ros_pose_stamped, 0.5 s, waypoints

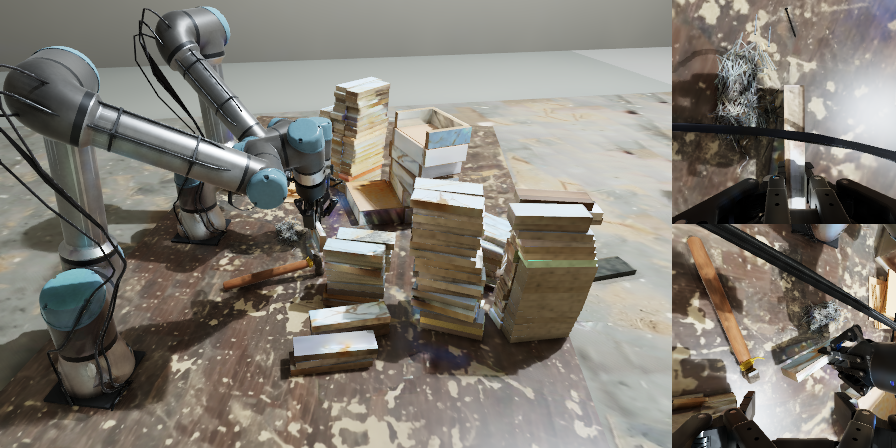R 408 110 198, -4 47 -88, -2 88 47, 79. L 379 273 68, -4 -7 -100, 92 38 -6, 19. Camera 613 -978 819, -12 85 -51, 99 14 0
right_pose: {position: {x: 0.4076, y: 0.1101, z: 0.1983}, orientation: {x: 0.013, y: -0.970, z: -0.244, w: 0.018}}
right_gripper: {position: 0.0790}
left_pose: {position: {x: 0.3794, y: 0.2733, z: 0.0680}, orientation: {x: 0.555, y: 0.831, z: -0.039, w: 0.002}}
left_gripper: {position: 0.0191}

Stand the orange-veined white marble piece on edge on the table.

right_pose: {position: {x: 0.4208, y: 0.0837, z: 0.1996}, orientation: {x: -0.010, y: -0.988, z: -0.153, w: 0.013}}
right_gripper: {position: 0.0786}
left_pose: {position: {x: 0.3745, y: 0.2754, z: 0.0457}, orientation: {x: 0.612, y: 0.791, z: -0.001, w: 0.000}}
left_gripper: {position: 0.0000}
